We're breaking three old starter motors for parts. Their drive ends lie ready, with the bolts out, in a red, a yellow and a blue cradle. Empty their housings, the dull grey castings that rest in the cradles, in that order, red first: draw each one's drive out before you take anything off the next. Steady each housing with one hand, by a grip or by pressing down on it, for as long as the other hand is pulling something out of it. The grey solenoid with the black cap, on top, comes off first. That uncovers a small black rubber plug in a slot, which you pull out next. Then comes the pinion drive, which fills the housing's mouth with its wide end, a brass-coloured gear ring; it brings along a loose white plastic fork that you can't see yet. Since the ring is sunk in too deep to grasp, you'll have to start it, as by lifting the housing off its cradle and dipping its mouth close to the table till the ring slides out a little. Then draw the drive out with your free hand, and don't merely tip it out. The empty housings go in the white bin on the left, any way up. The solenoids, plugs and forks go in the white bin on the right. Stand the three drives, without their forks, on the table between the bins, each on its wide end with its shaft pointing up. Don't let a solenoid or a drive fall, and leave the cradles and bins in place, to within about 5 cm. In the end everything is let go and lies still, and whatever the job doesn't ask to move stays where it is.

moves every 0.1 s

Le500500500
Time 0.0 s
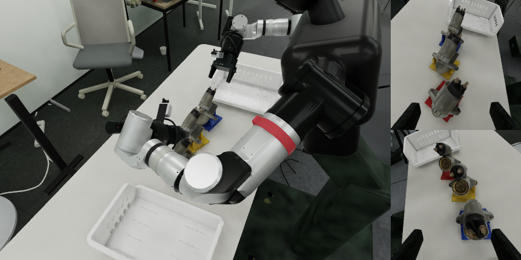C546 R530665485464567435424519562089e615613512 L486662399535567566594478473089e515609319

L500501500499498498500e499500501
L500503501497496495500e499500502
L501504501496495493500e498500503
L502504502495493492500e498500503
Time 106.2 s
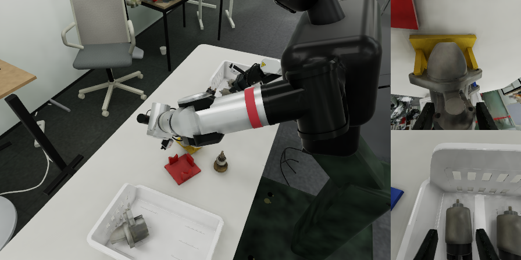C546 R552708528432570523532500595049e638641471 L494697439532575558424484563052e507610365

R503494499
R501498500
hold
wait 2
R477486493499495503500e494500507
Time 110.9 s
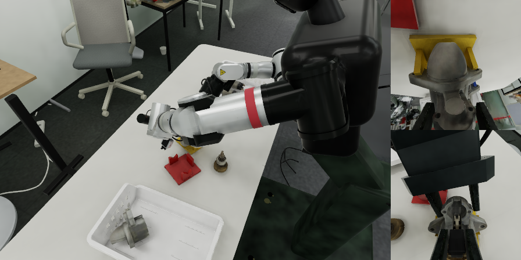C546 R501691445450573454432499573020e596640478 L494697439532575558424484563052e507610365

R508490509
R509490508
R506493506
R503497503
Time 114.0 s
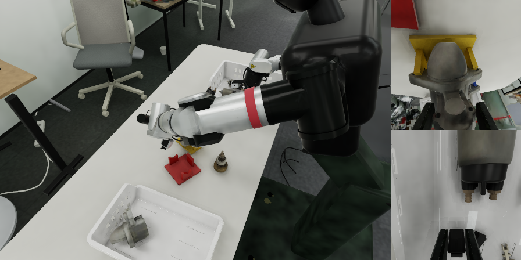C546 R574719515492600503532500595020e633638483 L494697439532575558424484563052e507610365

hold
hold
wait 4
R500500500500500500517 L500500500500500500516
R500500500500500500517 L500500500500500500516
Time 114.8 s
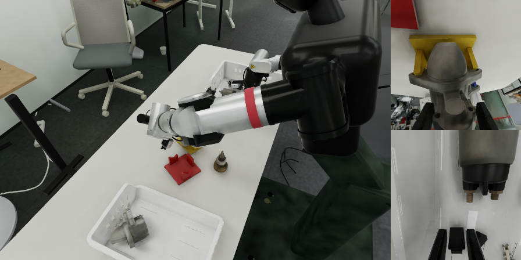C546 R574719515492600503532500595024e632638483 L494697439532575558424484563053e507610365

R500500500500500500512 L500500500500500500514
R500500500
R500500500
hold
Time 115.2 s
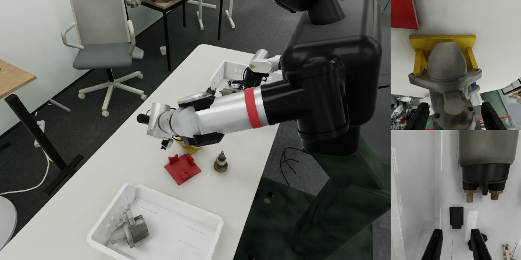C546 R574719515492600503532500595035e632638483 L494697439532575558424484563066e507610365

hold
R500497500 L499496497501499500500
R500495500 L497491493
R500493500 L495489490501498501500
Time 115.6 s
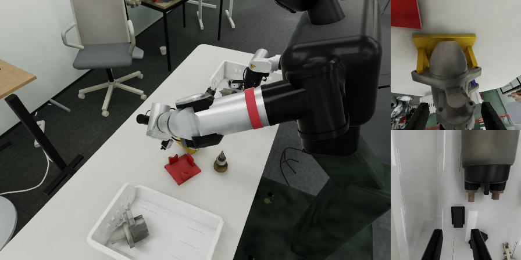C546 R573718514492600503532500595035e633638483 L493694437532574559423483562066e506608362

R501494501 L495491493501498502500
R501494502e507492510 L497492492502498502500
R501493502e507491513 L498491492503498502500
R502493503 L498491492502497502500
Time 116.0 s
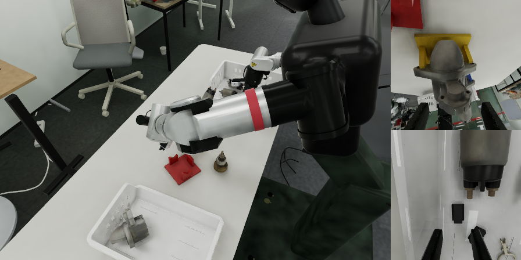C546 R573716514492600503532500595035e634636486 L492691435527573562422479559066e503604355

R501495502 L498492493502497503500
R501496501 L499493493502498502500
R501497501e504493509 L499497495
R501495501e505491511 L499499498504509509495
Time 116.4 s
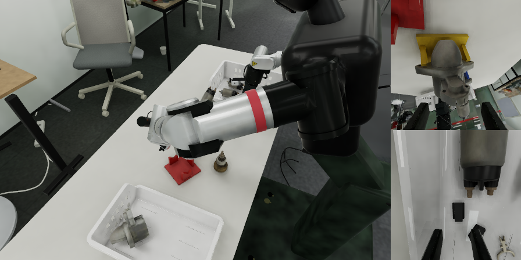C546 R573714514492600502533500595035e635634488 L492689433524573564423474559066e503602350

R502493502 L500500500507519517495
R501493502 L500500500507519517500
R501494501 L500500500506516514500
R500494501e504491510 L501500500505515513494
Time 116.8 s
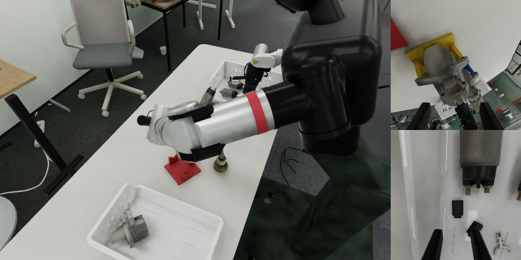C546 R573712514492600502532500595035e636633490 L491689433523573565450452572061e503604349

R500494501e504489512 L501500500505514512494
R501494503 L501500501505514511500
R500495502 L501500501504513511500
R501496501 L501500501504512511500
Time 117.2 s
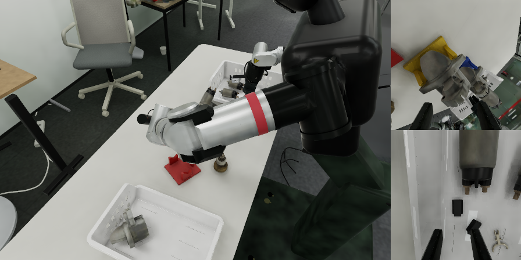C546 R573710514492600503532500595035e637630493 L491689433524573564471442576057e503605349

R501496501e503491509 L501500500504511510500
R501495501e503489511 L500500499504511509494
R501495502 L500500500504512510494
R500495501 L499500500504512511500
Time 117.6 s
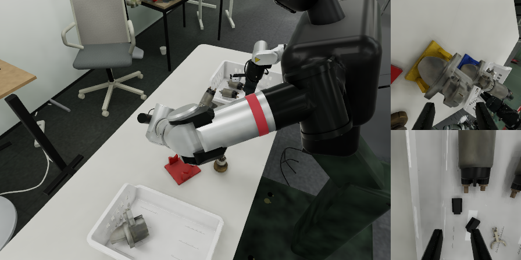C546 R574709514492600503532500595035e638628495 L491689433524573564495435576051e504605348

R500495500 L501500500504512511500
R500495501e502491509 L501500500505512510500
R500495502e502489511 L500500500505512510500
R500496503 L500500500502507506500
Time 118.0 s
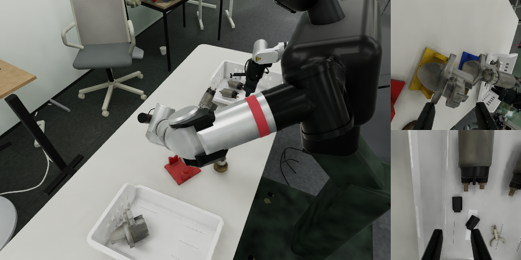C546 R574707514492600503532500595035e638625498 L491689433524573565520431570051e504607347

R499498501500500501520 L501500500506519516495
R499499500500500501520 L501500500512534529495
R500499500500500500510 L501500501508521518500
Re500495505 L501500501502504504500
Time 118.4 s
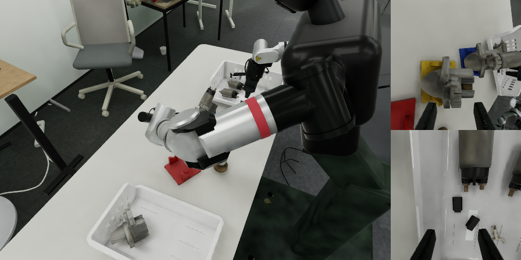C546 R574707514492600502533500595055e638625498 L491689433524573565556436552047e505608347

Re500495505
hold
hold
hold
L502505502
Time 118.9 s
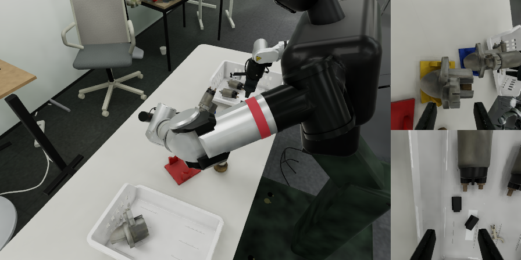C546 R574707514492600503532500595055e638624499 L491689433523573565557436552047e505608347

L503508505499500500500
L503507505
L503506505
L503506506
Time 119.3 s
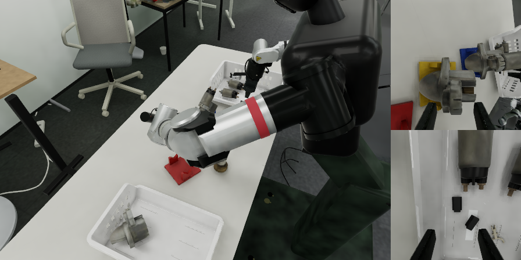C546 R574707514492600503532500595055e638623499 L492691435523573564556436552047e506609349

L503505504
L501502501500500500460
L500501500500500500460
L500501500500500500469
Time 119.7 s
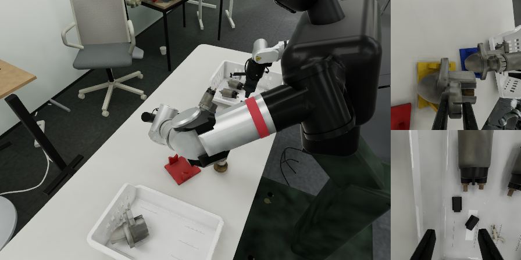C546 R574707514492600503532500595055e638623499 L493692436524573564556436552017e506610350

L500501500500500500485
L500501500500500500485
L500501500500500500485
L500495500
L500488500
L500484501
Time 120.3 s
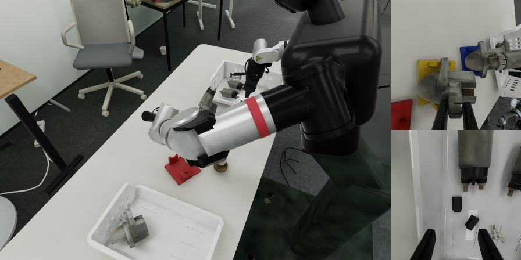C546 R574707514492600503532500595055e638623499 L493691434524574563556436553017e505609349

L498480504
L498479505
L498482504
L498488505
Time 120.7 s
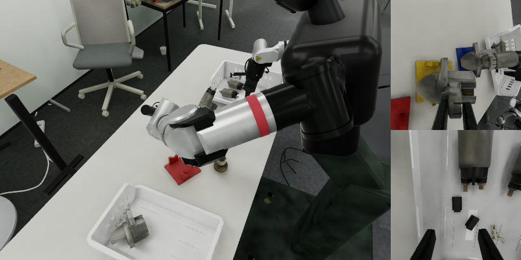C546 R574707514492600503532500595055e638623499 L493686435524574563556436553017e504605347

L498493504
L499495504
L499495504
L499495504
L499494504
L499495504
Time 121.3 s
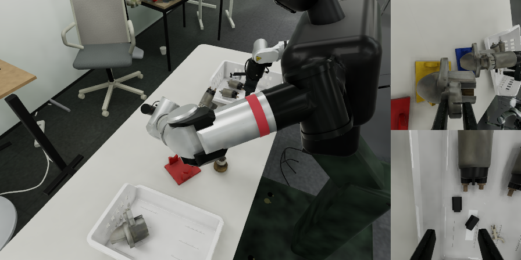C546 R574707514492600503532500595055e638623499 L493685435524574563557436553017e504605347

L499496503
L499498502
hold
hold
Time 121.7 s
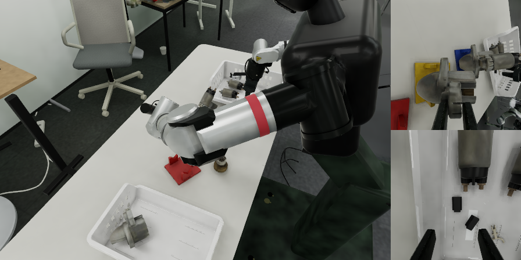C546 R574707514492600503532500595055e638623499 L493684435523573564556436552017e503604347

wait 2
L503495504500502500490e499497503
L509481514499507501490e496491510
L517464525497512502490e493482519
L522448533496517505490e492473527
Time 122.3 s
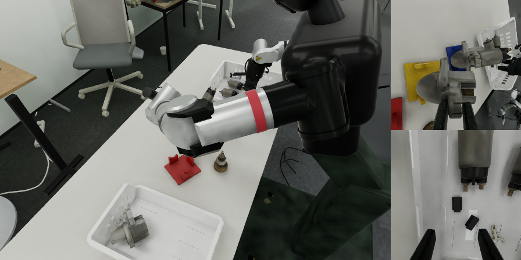C546 R574707514492600503532500595055e638623499 L497675442530576558563439548017e502599352

L521438534494519510490e492465532
L518434530491518516490e495458535
L513433525490515521490e498454534
L507433520490512524490e502453532
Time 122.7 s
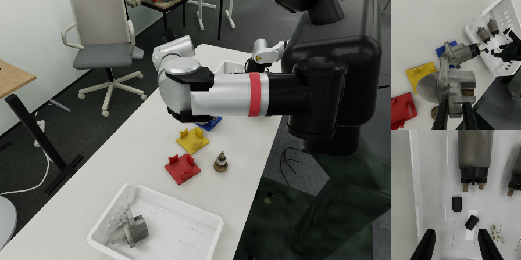C546 R574707514492600503532500595055e638623499 L504649452522590538584463539017e500583365

L501437516492508525490e506455528
L497443514495504524490e508460522
L495454510497501521490e508469516
L496471506499500514490e506481509
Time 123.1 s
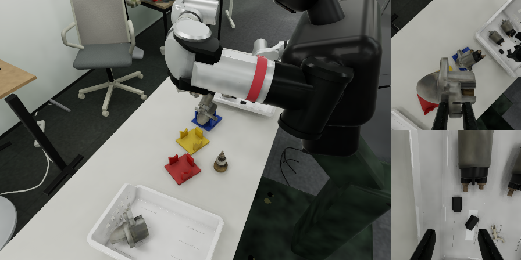C546 R574707514492600503532500595055e638623499 L503630456498595530592491537017e502569373

L497489502500500506490e502492503
L497498500
L496501499
L496501499
L496501499
L496501499
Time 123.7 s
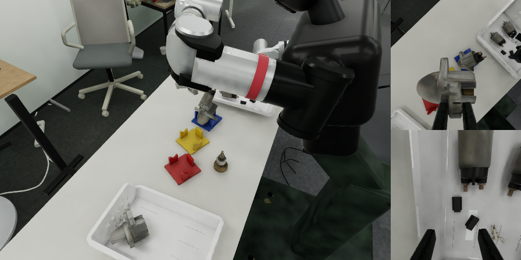C546 R574707514492600503532500595055e638623499 L504627457493595530593495536017e503567374

L496501500
L497500500
hold
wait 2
R496498497498500502500e501501499
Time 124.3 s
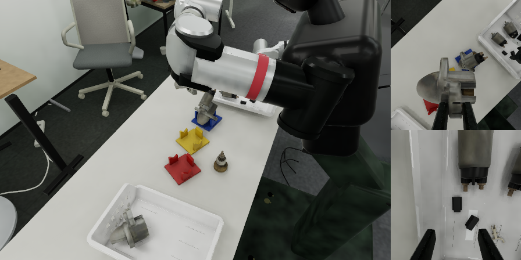C546 R573707514492600502532501595055e638624499 L503627457493595530593495537017e503567374

R485492486493501506500e501502498
R472483474487503511500e501504495
R462473466483503516500e501506493
R457462463480503520500e502507491
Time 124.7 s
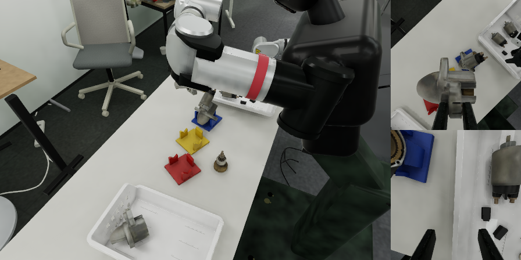C546 R561698502474595482533526591055e638625498 L503627457493595530593496537017e503567374

R457454464479503521500e502508490
R460449469481503521500e502508490
R466449475484502520500e502507491
R476458483488501516500e502505493
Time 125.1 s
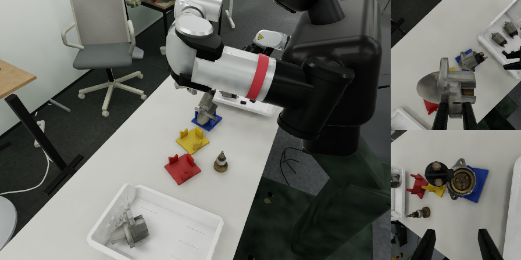C546 R546677490449576460523557579055e639628495 L503627457493595530593496537017e503567374

R487474491493501509500e501503495
R496490497497501503500e501502497
hold
hold
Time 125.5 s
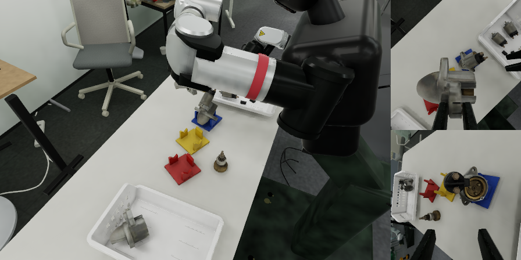C546 R544673488445571457521562576055e639629493 L503627457493595530593496537017e503567374

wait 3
R497499494497500502500e500503497
R488493478489502508500e500508489
R476485461480505515500e500515479
R469476452472509519500e500520469
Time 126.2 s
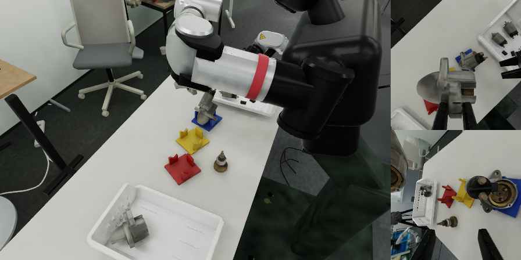C546 R537667477433552447514579560055e639632487 L503627457493595530593496537017e503567374

R465467454467513521500e498522462
R466462464466516520500e497521458
R470464477467518517500e496518458
R476470490470518513500e496514462
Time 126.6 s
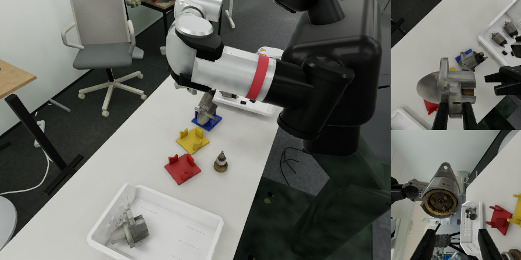C546 R524652465412506452498599515055e639640473 L503627457493595530593496537017e503567374

R483479497476515509500e496510469
R490489500485509505500e497506480
R496497500494504502500e498502492
hold
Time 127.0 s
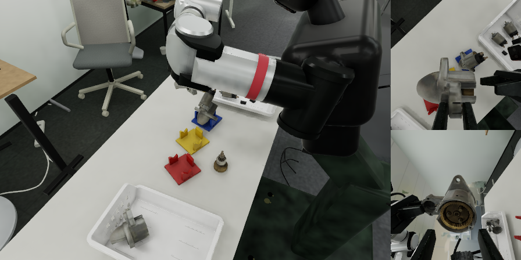C546 R520647465408492463492600497055e638642465 L503627457493595530593496537017e503567374

hold
hold
hold
R494501497
R488501495
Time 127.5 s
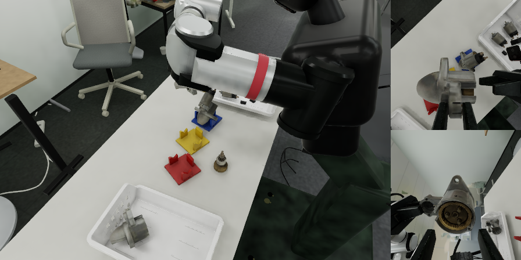C546 R520648465407492463493600497055e638643465 L503627457493595530593496537017e503567374

R485499494
R486499494500501500500
R488499495e494500508
R493500497497500507500e490504496 L505498502497500507490
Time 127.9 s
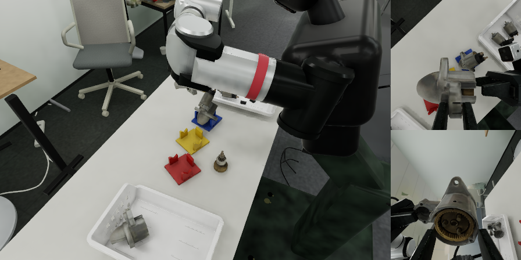C546 R514648462407490464491600497055e633644465 L502627457491595529593498538017e503567375

R498501499496499513500 L509495504495500513490
R498502501495501509500 L512495505496502510490e507499516
R497500501495501510500 L511496504496502511490e507503517
R498499500494500515500e479504496 L512497504495500513490
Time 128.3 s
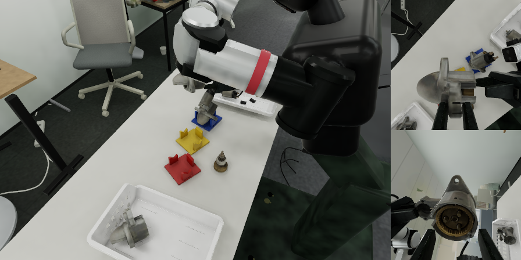C546 R514648462411472465474596491055e627646460 L505625458474594522591516537017e506565382

R497500501495500511500e485502504 L513498505497501510490
R497501499496499509500 L510498504497501510490
R498500499496500512500 L509499502495500512490e512504520
R497501500495500512500 L512499504495501513490e514507523
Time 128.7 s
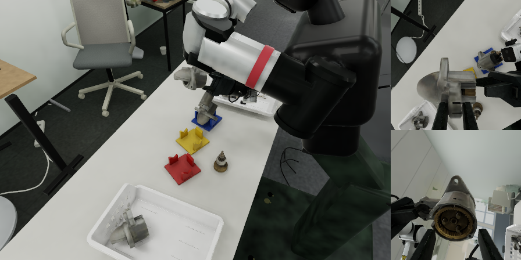C546 R514649462416458467461591485055e620647459 L508624459461590517588531536017e510564389

R497499500495500511500e477499509 L513500505496501511490
R497499501496500510500e480498513 L510500503496501510490
R498501499498499508500 L507500502496501509490
R497499499500499502500 L502500501499500503490
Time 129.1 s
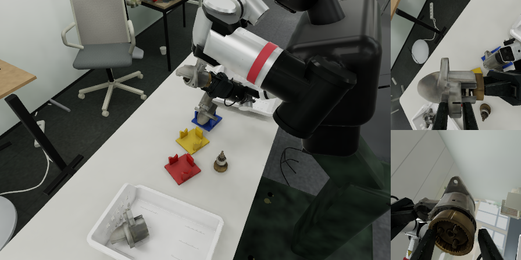C546 R513649462422445470448583480055e612647462 L512624461449585513583545533017e515564396

R498498500501500497500 L498501500501500497490
R500499500503500493500e521498512 L495501498503500492490
R502500500503500491500e526497516 L495501497503500491490
R504500498505499490500 L494502497504500490490e485511484
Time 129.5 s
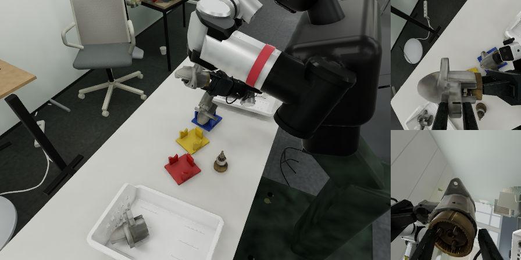C546 R513649462418452469455588482055e617646465 L510624460455588515586538534017e512565392

R504500499505499490500 L494503497504500489490e485513483
R503500499503499494500 L496502498503500492490
R503499500503499494500 L496502498502500493490
R501499500503500492500 L496502498503500492490
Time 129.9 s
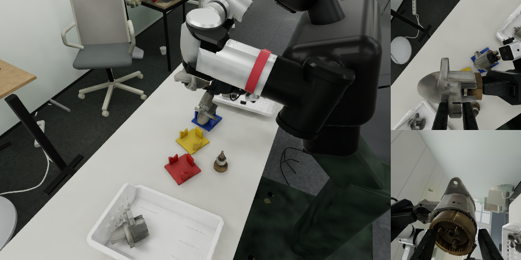C546 R514649462413465467467594487055e625645469 L508624459467592520590525535017e508568386

R502498500504500492500 L495502498504499491490
R503499499503499493500 L495502498503500492490
R502499500502499495500 L497502499502500494490
R502499500502500495500 L497502499502500494490
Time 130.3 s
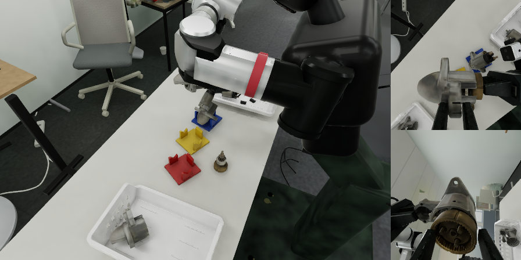C546 R514648463410475466477597490055e630643473 L505625458476594523592515536017e505570382

R502499500503500495500 L498502499502500494490
R503499499503499495500 L498502499502500494490
R502499500502499496500 L498502499502500495490
R502499500502499496500 L498502499502500495490
